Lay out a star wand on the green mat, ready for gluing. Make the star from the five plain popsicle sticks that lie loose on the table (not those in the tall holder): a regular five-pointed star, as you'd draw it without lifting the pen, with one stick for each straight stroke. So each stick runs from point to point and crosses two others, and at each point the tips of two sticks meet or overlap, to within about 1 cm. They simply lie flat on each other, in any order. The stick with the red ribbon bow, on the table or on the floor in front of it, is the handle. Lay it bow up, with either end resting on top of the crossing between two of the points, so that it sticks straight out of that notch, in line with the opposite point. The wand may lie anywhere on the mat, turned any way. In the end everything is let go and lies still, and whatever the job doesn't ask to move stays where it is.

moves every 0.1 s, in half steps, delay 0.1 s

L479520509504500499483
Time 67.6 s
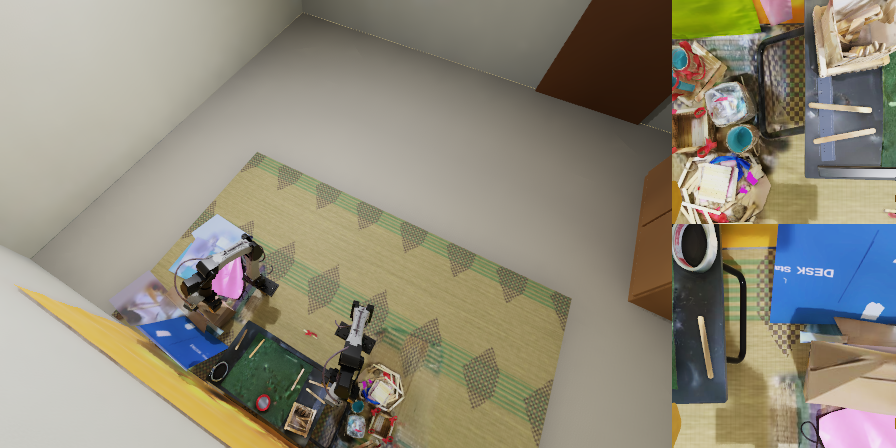C561 R346880349477588458413501550094 L501879259478588458412501547094

L456538517511500498483
L443554523514498496491
L461538517508494497500
L464542514509490496482
L458548516509490496482
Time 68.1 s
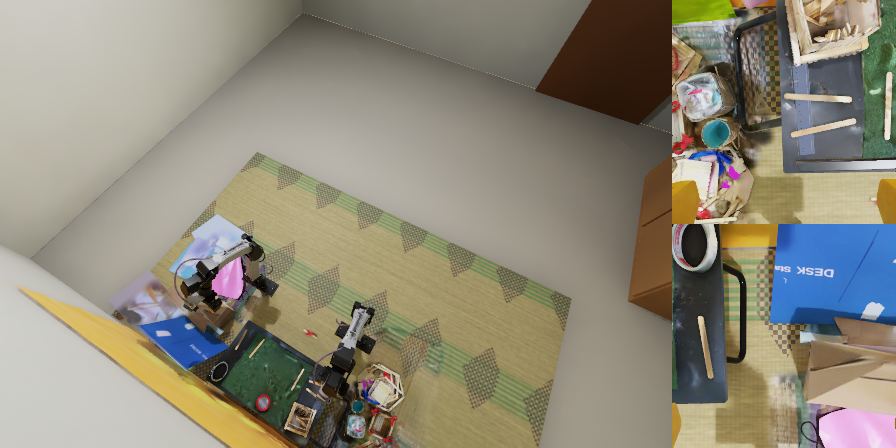C561 R346880349477588458413501550094 L491887263478591465413499550069

L447558521514492496492
L464546514511490495500
L463546513511490495483
L457548515509490496482
L446558520514492496491
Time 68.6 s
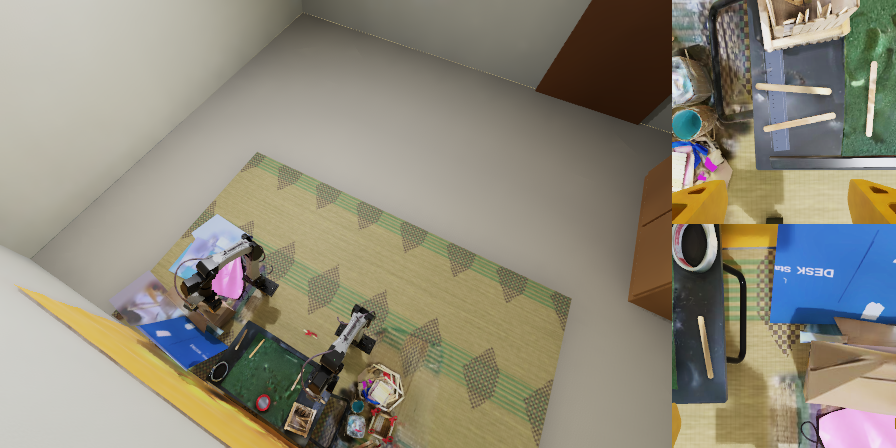C561 R346880349477588458413501550094 L481896267481594472413497549044

L464548514511492495500
L464548514509492496489
L458550516509492496489
L447560521513494494495
L462550516511494495500
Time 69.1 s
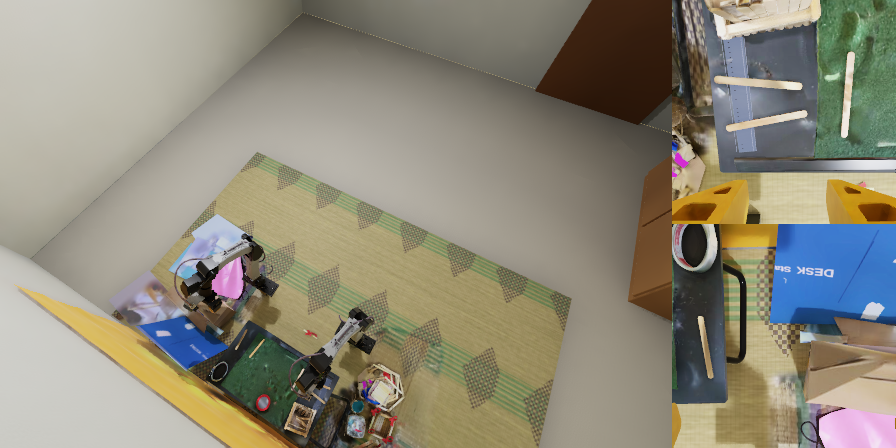C561 R346880349477588458413501550094 L470907272483597480412495548033

L464550514511492495500
L458552516511494495500
L447564521514496496500
L463554520512496497500
L466556518512494497500
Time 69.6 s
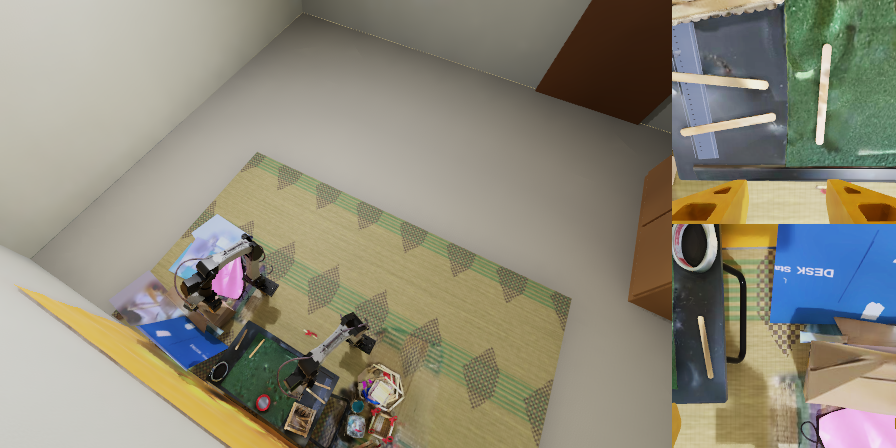C561 R346880349477588458413501550094 L461918275487598487411495546033

L463558517513494498500
L460566519515496497500
L468562521516496494500
L478550514509500496500
L488542508
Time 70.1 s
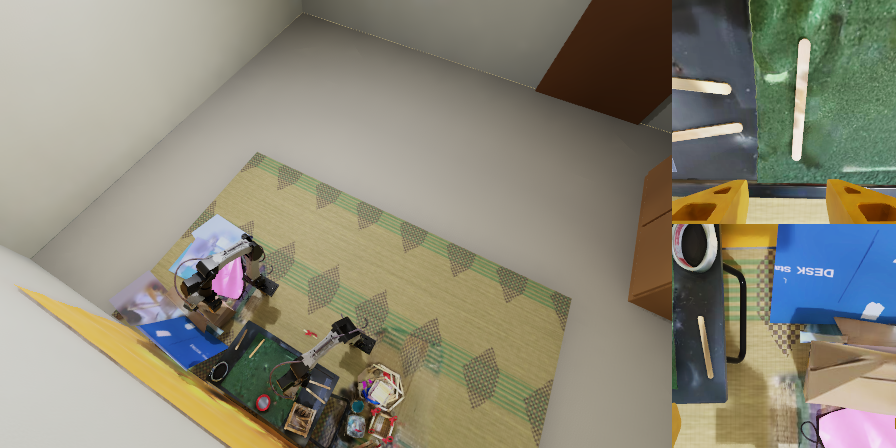C561 R346880349477588458413501550094 L455928276490599493410494544033

L496538505501502497500
L497534507
L497530507501504497500
L499528506
L501528504499504496500
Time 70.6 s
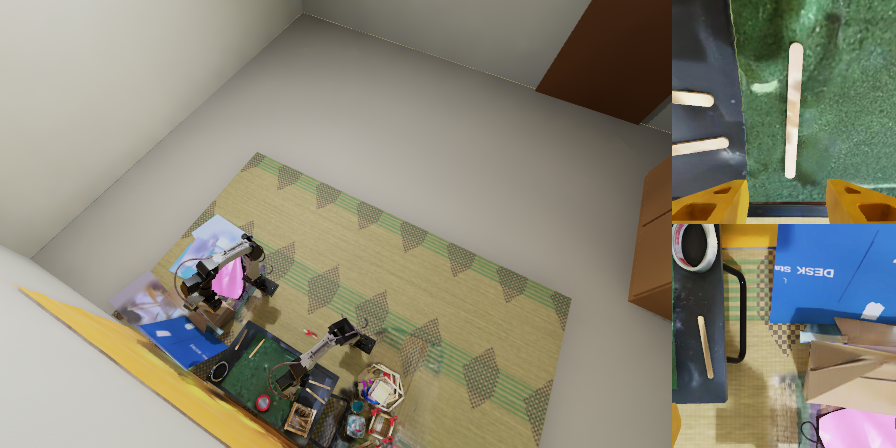C561 R346880349477588458413501550094 L454933276489599492411493545033

L501528504499504496500
L501526504499506496500
L502520503499504496500
L502514503499504496500
L502510503499504496500
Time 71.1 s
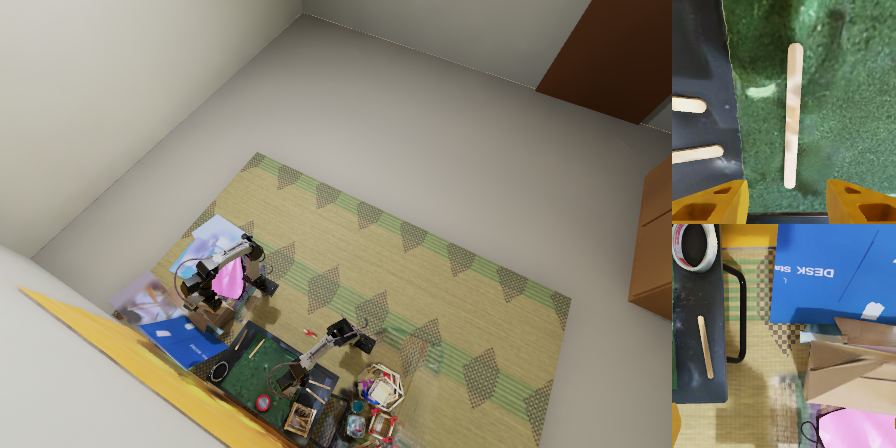C561 R346880349477588458413501550094 L453936277489599493411494545033

L501510502499504496500
L501510502
L501510502
L501508502
L501506502
L501506502
L501506502
L501506502
L501506502
L503506501
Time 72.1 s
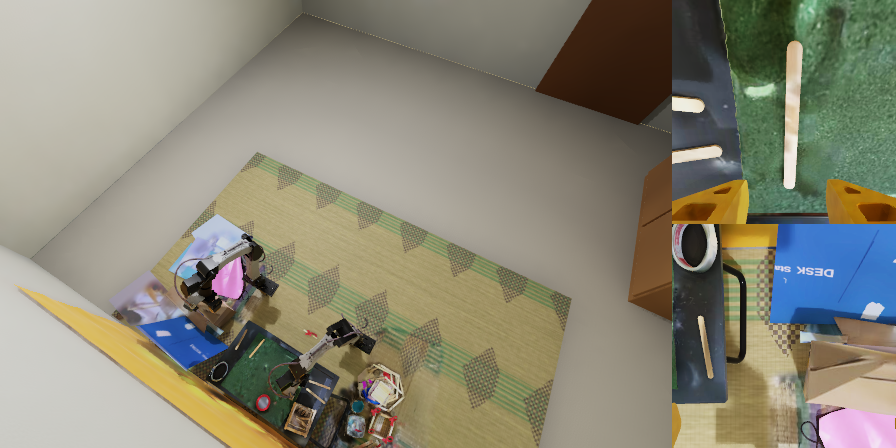C561 R346880349477588458413501550094 L453937277490599493411495546033

L502506499
L502504499
L502504499
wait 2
L500526500
L497548499499502498500
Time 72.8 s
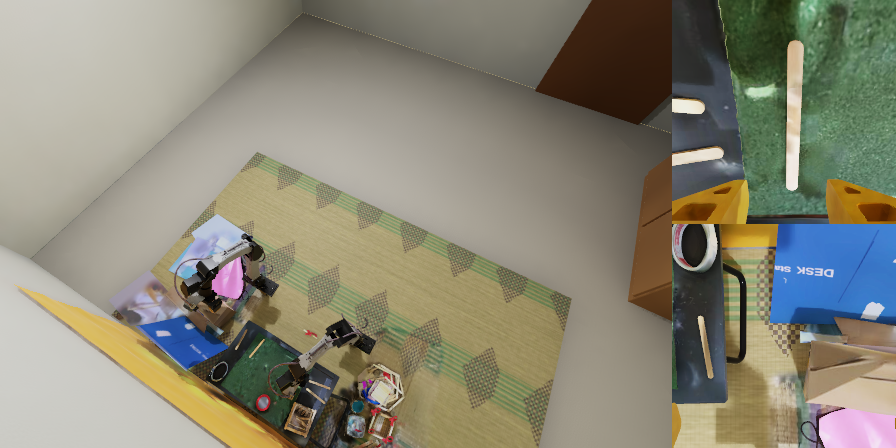C561 R346880349477588458413501550094 L453938276490599492412495547033

L501544504
L502542506
L497532502499502498500
L498534501
L501530502
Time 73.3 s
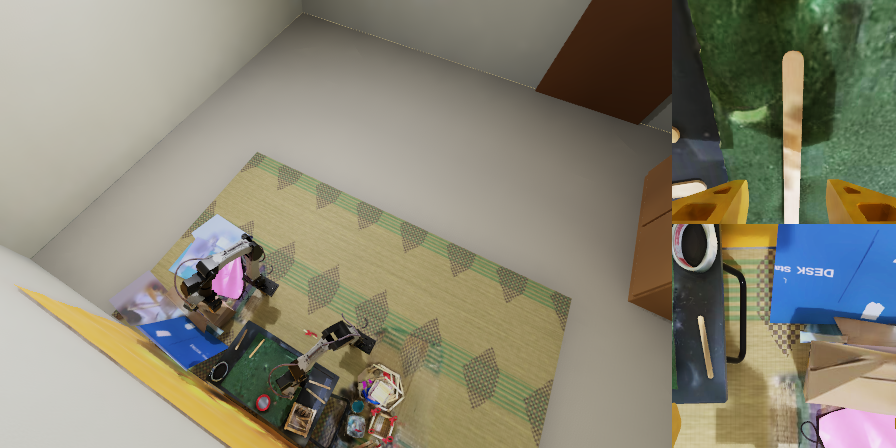C561 R346880349477588458413501550094 L452947277491599492412496548033

L501520502
L500516500
L498516501
L500518500
L500518500
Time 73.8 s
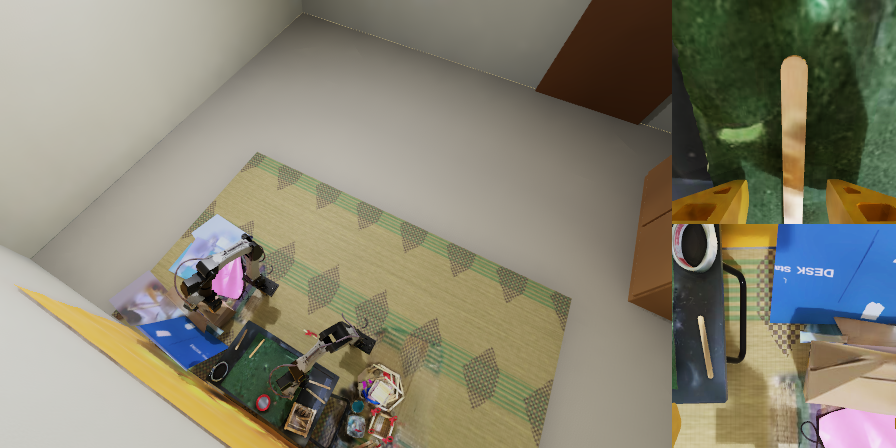C561 R346880349477588458413501550094 L452951277492599492412497548033

L500518500
L501518502
L501518502
L501518502
L501518502
L501518502
L501518502
L501518502
L501518502
L501518502500500500468
L501518502500500500468
L510518501502500496489
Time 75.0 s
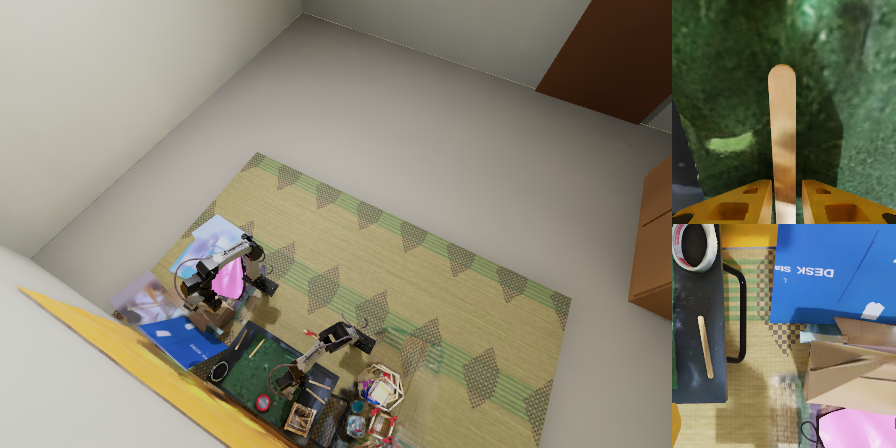C561 R346880349477588458413501550094 L451951276490599490413496549007

L509518503503500498494
L508518504503500498494
L509518506503500498494
L498470497494498509494
L486424490487498521494
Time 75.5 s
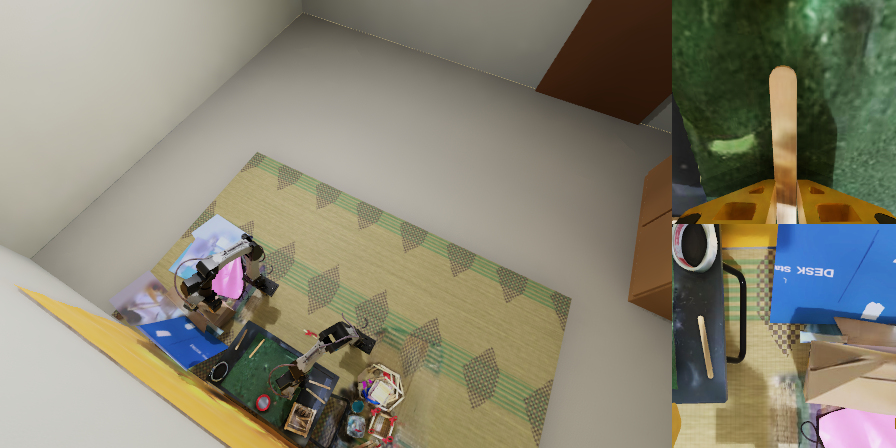C561 R346880349477588458413501550094 L451951276490599490413496549007

L462402516493502514494
L439388541499506506494
L415420552504508502494
L406456546504504502494
L424494541509498496494
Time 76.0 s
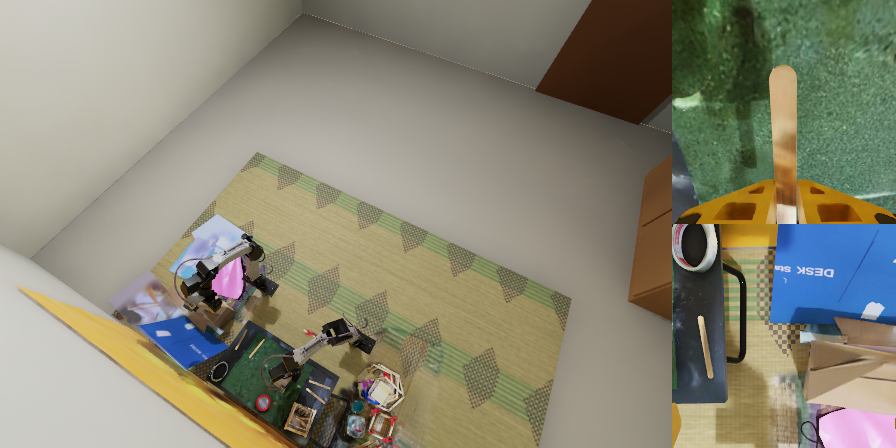C561 R346880349477588458413501550094 L440938285490599492418496557008

L453502527508494497494
L468508507502494503494
L477514498499496506494
L478522496496498505494
L490520499
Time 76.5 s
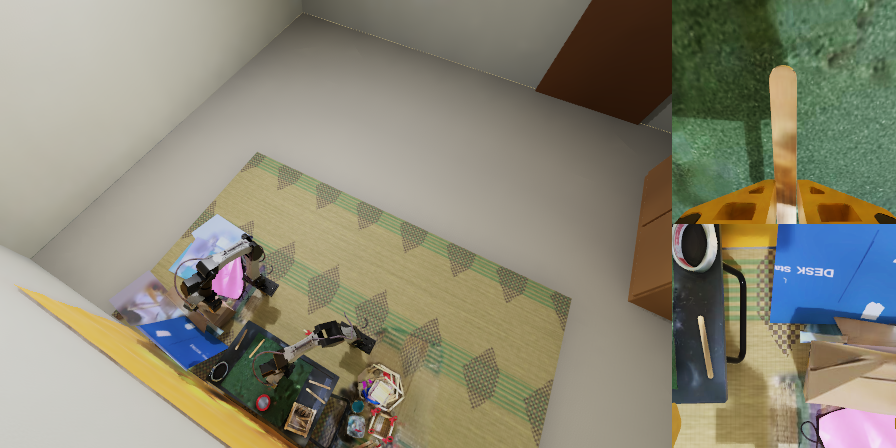C561 R346880349477588458413501550094 L434942287491599493418497557008

L498522501
L500522500499498498494
L500522500
L501522502
L500520500499500498494
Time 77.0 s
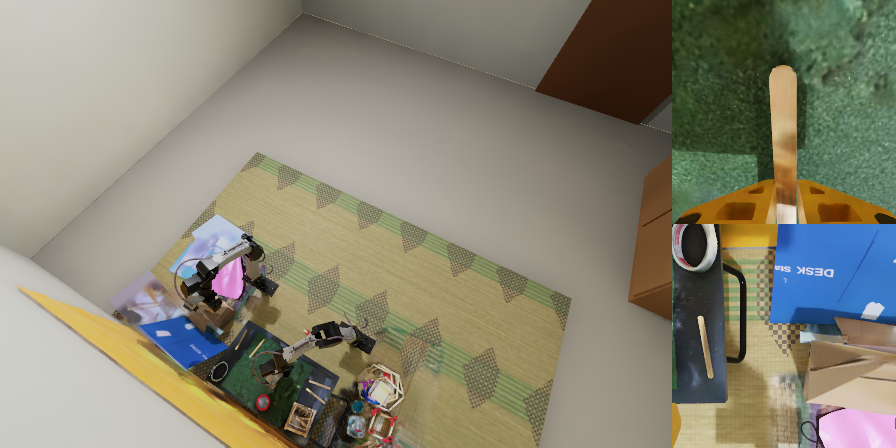C561 R346880349477588458413501550094 L434946287491599492418497558008

L500518500
L500520500
L501514502
L501510502
L501504502
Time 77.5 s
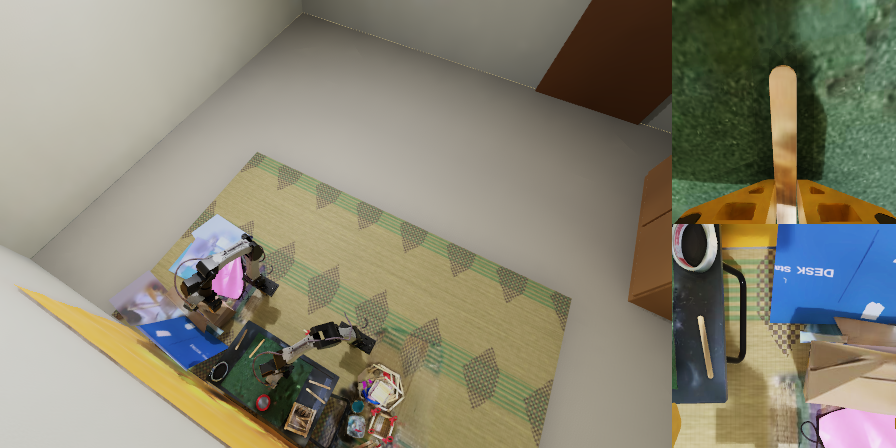C561 R346880349477588458413501550094 L434949287492599492418498558008

hold
hold
L500502500500500500517
L500502500500500500517
L501502502500500500512
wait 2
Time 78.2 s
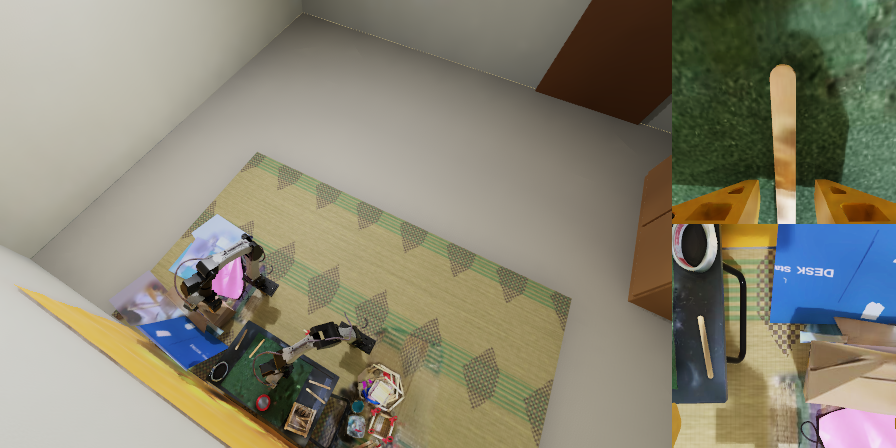C561 R346880349477588458413501550094 L434949287492599492419498558023

hold
L491454497495500511500
L482410491491500523500
L467382508493498522500
L452364525495496518500
L429382538497494517507
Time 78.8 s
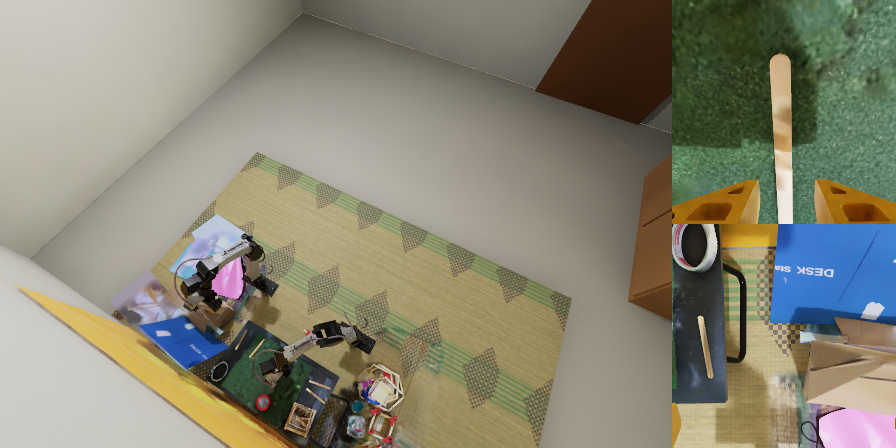C561 R346880349477588458413501550094 L432940290490599491419497559023

L420406542499490517507
L432438536502488511500
L435464536503488505500
L433472540505488504500
L434470537503488505500
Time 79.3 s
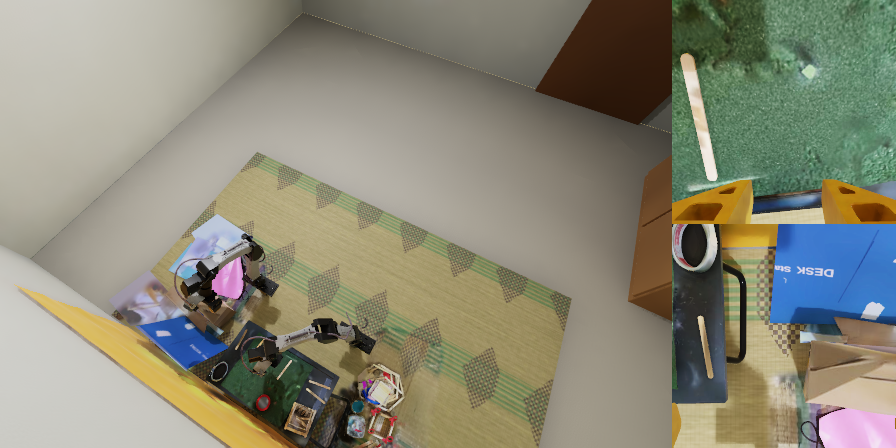C561 R346880349477588458413501550094 L419929299487599491419494558029

L430472540504488507500
L427476542504486507500
L432480538503488505500
L434498537503488505500
L437508532504488507500
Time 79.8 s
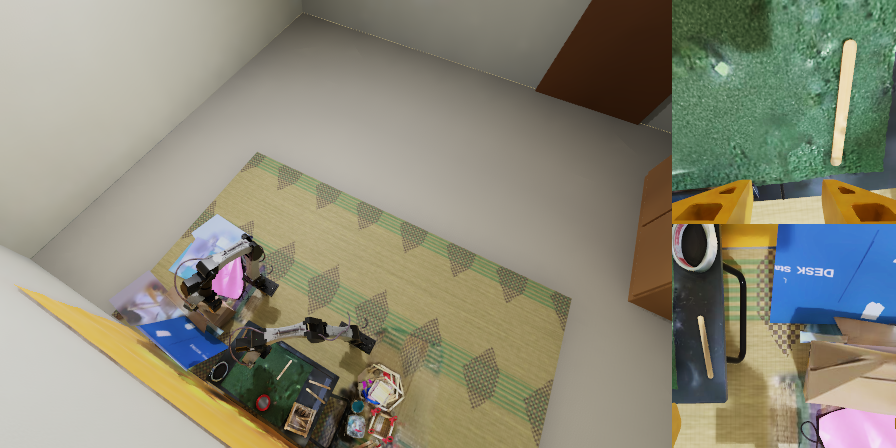C561 R346880349477588458413501550094 L405927308487599493417493556029

L446512527505488504500
L463506517505490504500
L477508508502494503500
L486510504499496503500
L487512502499498503500
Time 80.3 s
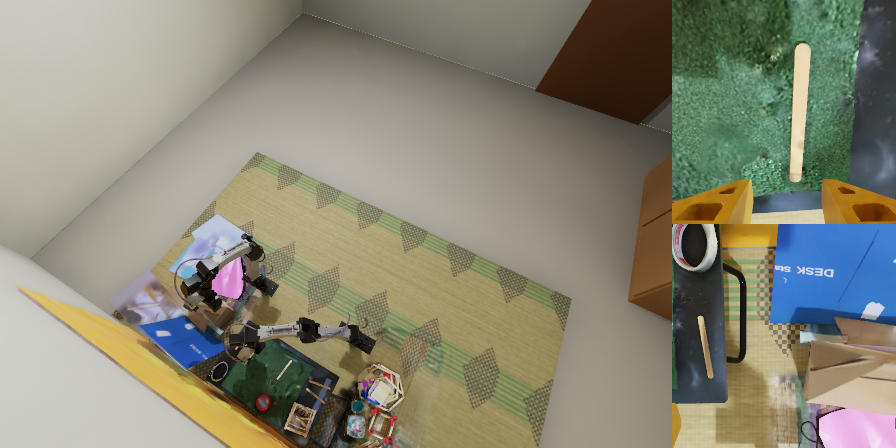C561 R346880349477588458413501550094 L399933312489599494416494553029

L489514502498500501500
L494518502
L497520499498500497500
L497522499
L500524500498500497500
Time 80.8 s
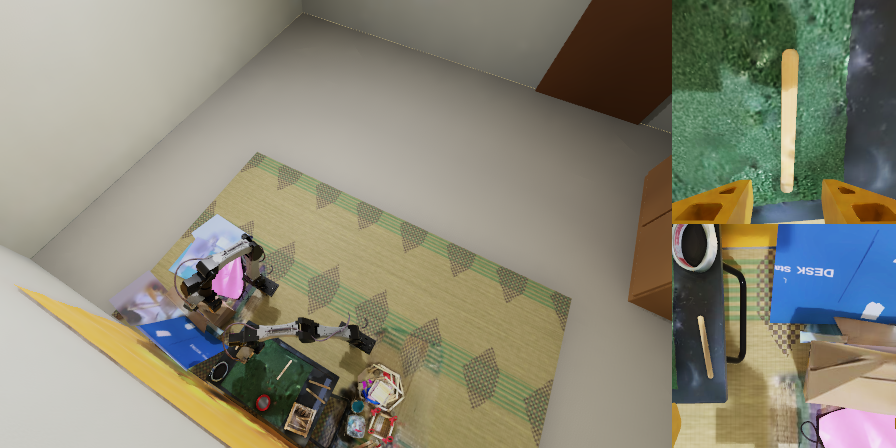C561 R346880349477588458413501550094 L398935312488599493416494554029

L499522498498502497500
L502514499
L502506499
hold
hold
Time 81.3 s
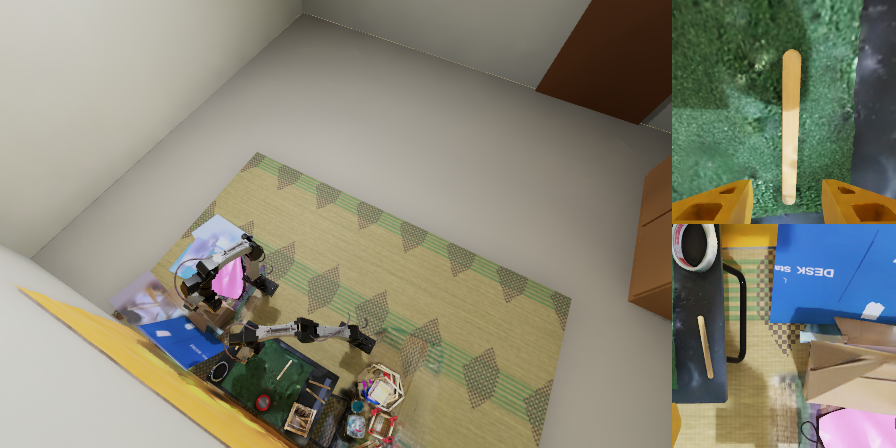C561 R346880349477588458413501550094 L397938312489599492416495555029

hold
L500522500498502497500
L499540503
L499538503
L504538502500502493500
L501530502
L498530501498502497500
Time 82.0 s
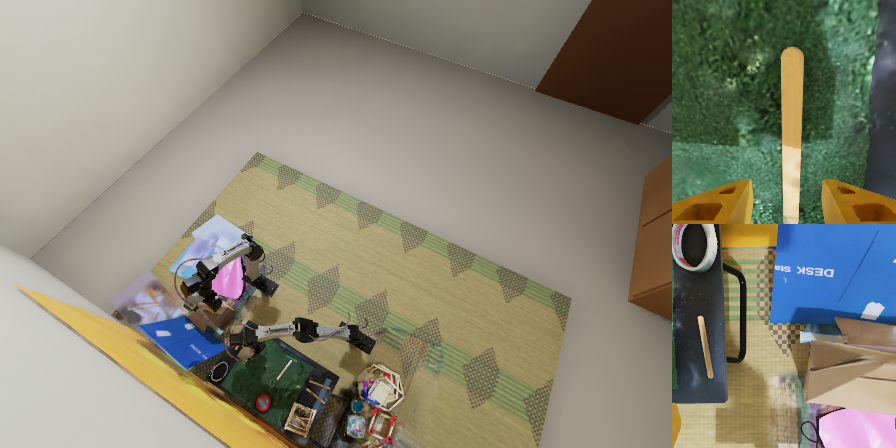C561 R346880349477588458413501550094 L397944313491599492417497556029

L501528502
L500524500
L501522497
L501522497
L502522496
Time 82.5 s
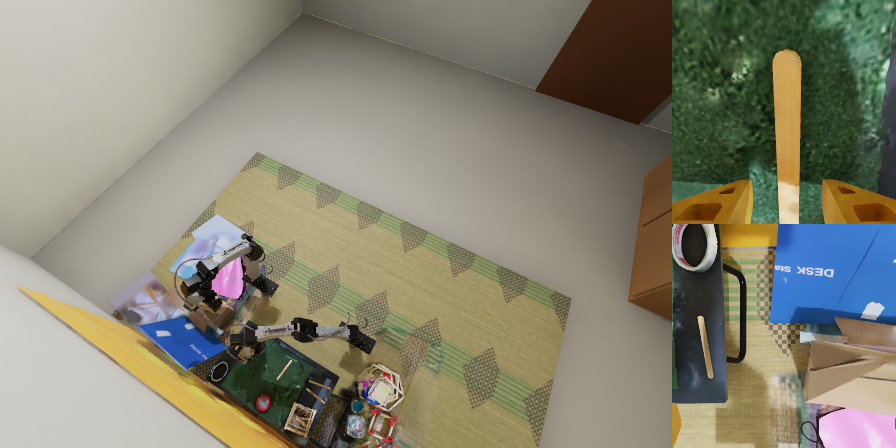C561 R346880349477588458413501550094 L397949313491599491417498556029

L502522496
L502516496
L502516496
L502516496
L502516496
L502516496
L502516496
L502516496
L502516496
L502516496501500497471
L502516496501500497471
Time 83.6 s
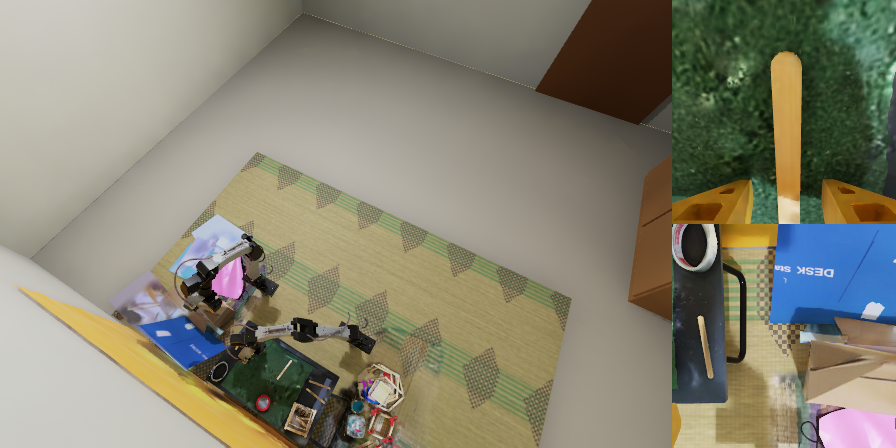C561 R346880349477588458413501550094 L396949313490599491418497557010

L507516496501498494491
L507516496501498494494
L506516494501498494494
L506516494501498494494
L497468495500498507494
L487418494499498517494
L513396487499512513494
L533372478498526511494
L552374470498536511494
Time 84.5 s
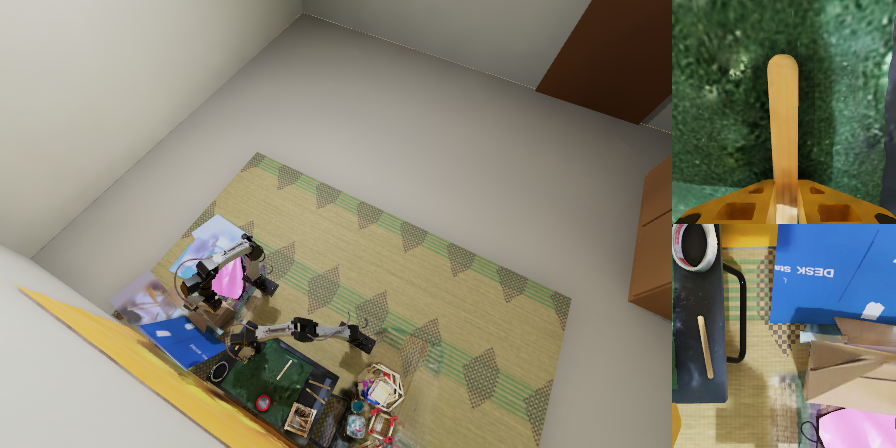C561 R346880349477588458413501550094 L399944313490599491421498561008

L566396458498536508494
L561432459499532503494
L561456462500532500494
L565466464501536502494
L560462467502532503494
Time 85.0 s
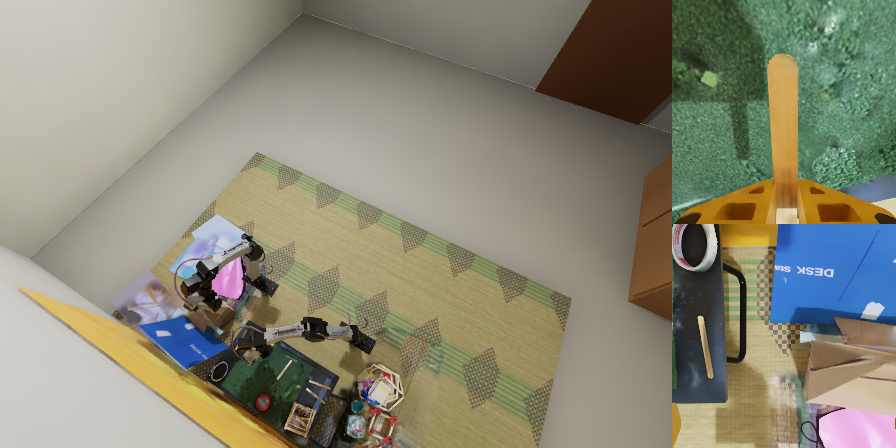C561 R346880349477588458413501550094 L413936306493599492436502576008

L559458463501532504494
L560464460500534507494
L556472465501532504494
L553488464501534504494
L547502466501536504494
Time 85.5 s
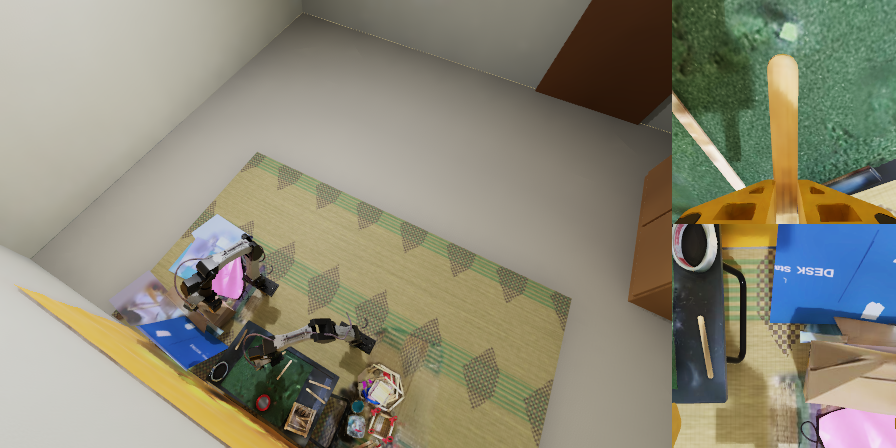C561 R346880349477588458413501550094 L426936299494600492451504587008

L543504471501532502494
L521508481499524503494
L501510490498516508494
L493510497498510508494
L497500499500506507494
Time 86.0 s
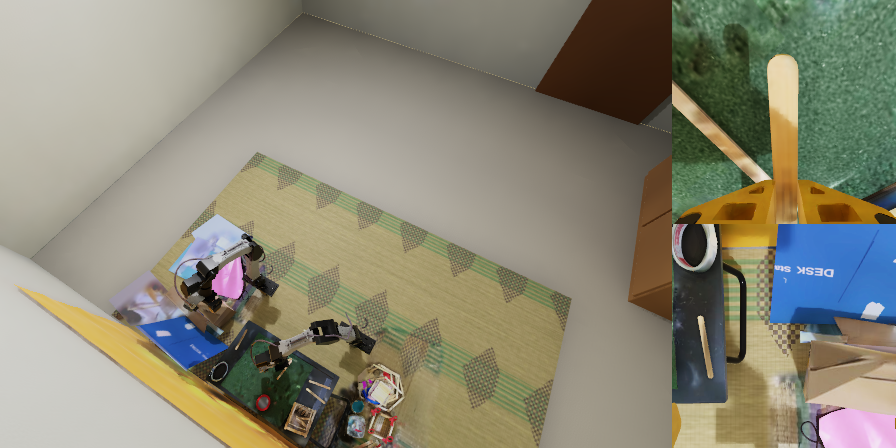C561 R346880349477588458413501550094 L431944295495600492465505593008

L496500501502504506494
L494502499
L494504499501502504494
L496508501
L497512499
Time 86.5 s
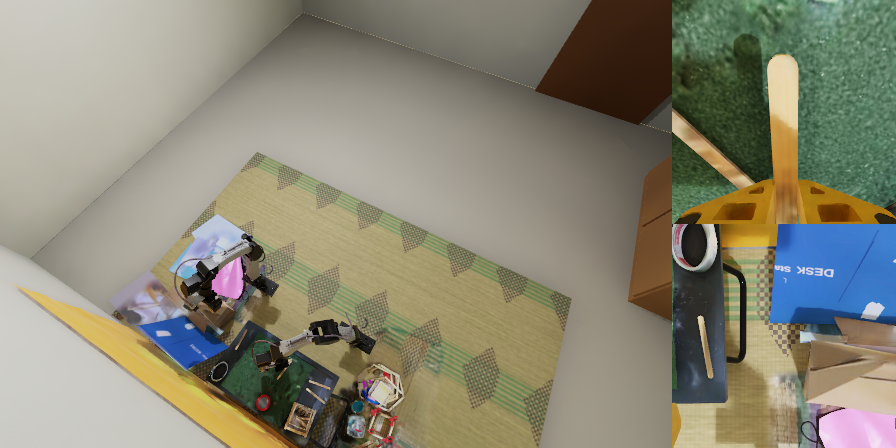C561 R346880349477588458413501550094 L430946295493599492467505594008

L499514498500502500494
L499516498
L501512497
L501506497
hold
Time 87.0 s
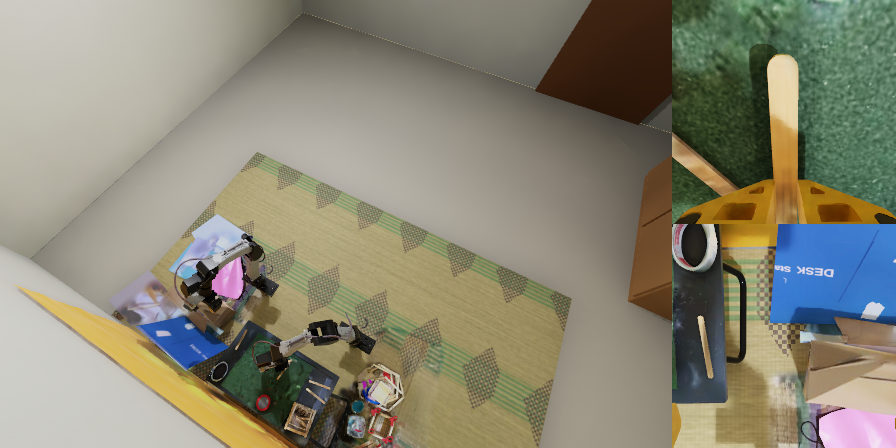C561 R346880349477588458413501550094 L430949295493599491468506594008

hold
hold
L499500498501500502517
L500500500501500502517
L501500502501500502512
hold
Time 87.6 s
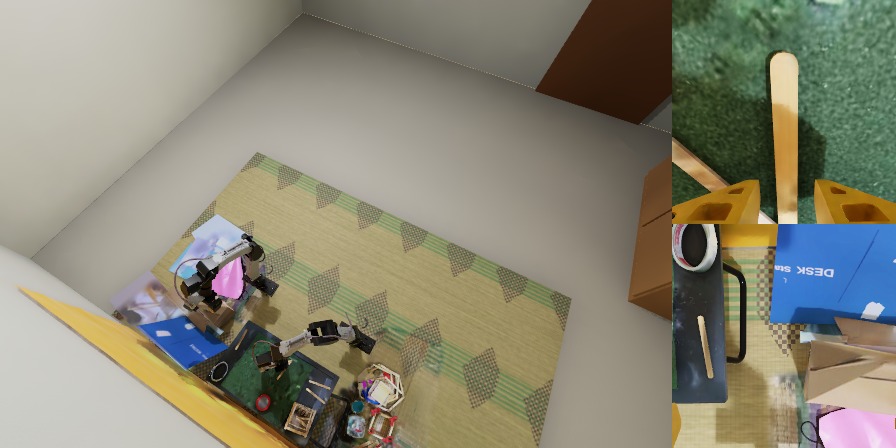C561 R346880349477588458413501550094 L430949295493599491468506595023

L498496501
L498494501
L489450498497500514500
L479406494493500526500
L508382487493510522500
L539370479494522516500
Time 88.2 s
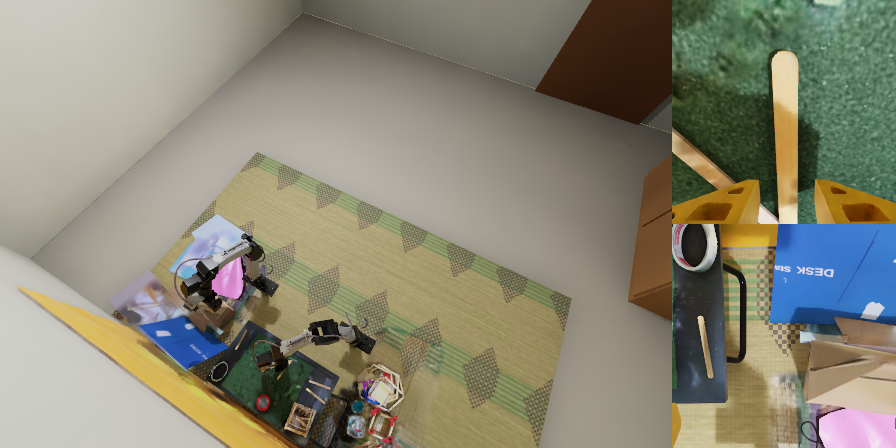C561 R346880349477588458413501550094 L431941294488599490470506595023

L564398469496528508506
L572432464497530507505
L573458473498528501500
L574468477500530500500
L573468475501532502500
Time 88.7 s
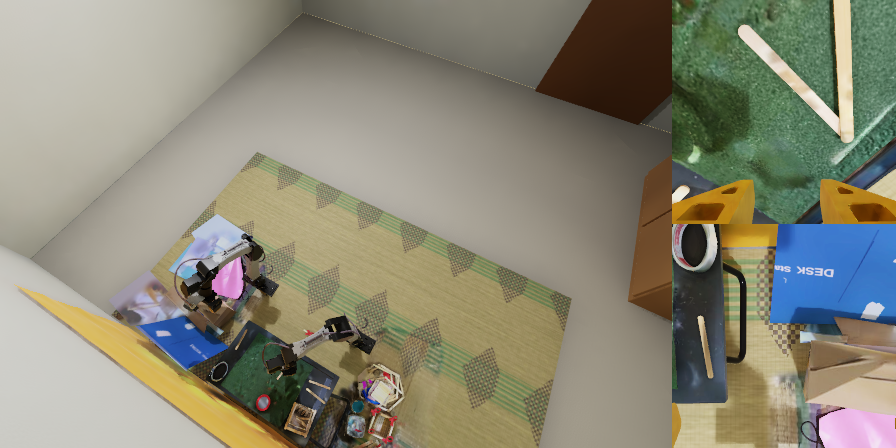C561 R346880349477588458413501550094 L444932287488599489483509598028

L571468477501530502500
L571470477499530503505
L573476475499532503505
L571478477499532503500
L571484477499532503500
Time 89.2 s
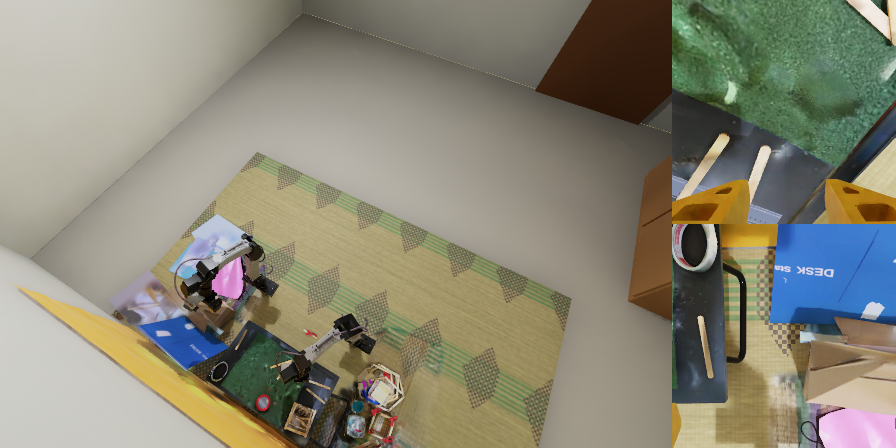C561 R346880349477588458413501550094 L461930280490599491498509600032

L572488478499534503500
L569490478501532502500
L565500478499534503500
L556510479499534503500
L548514482498532504500
